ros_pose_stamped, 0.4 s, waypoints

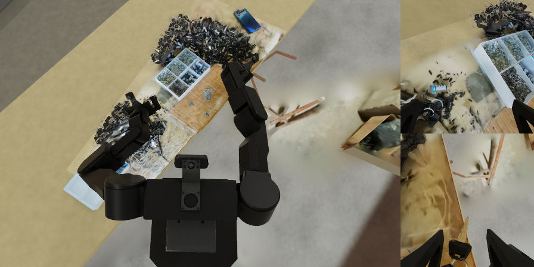R 653 -264 32, 33 -44 -84, -80 -61 1, 46. L 449 232 120, 81 0 -59, 28 -88 39, 99. Camera -31 -21 1194, 29 0 -96, 2 -100 1
right_pose: {position: {x: 0.6528, y: -0.2642, z: 0.0317}, orientation: {x: 0.859, y: -0.425, z: 0.255, w: 0.129}}
right_gripper: {position: 0.0464}
left_pose: {position: {x: 0.4489, y: 0.2315, z: 0.1204}, orientation: {x: 0.863, y: 0.221, z: 0.440, w: 0.113}}
left_gripper: {position: 0.0990}

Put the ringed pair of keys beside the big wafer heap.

right_pose: {position: {x: 0.6523, y: -0.2500, z: 0.0270}, orientation: {x: 0.863, y: -0.424, z: 0.247, w: 0.120}}
right_gripper: {position: 0.0476}
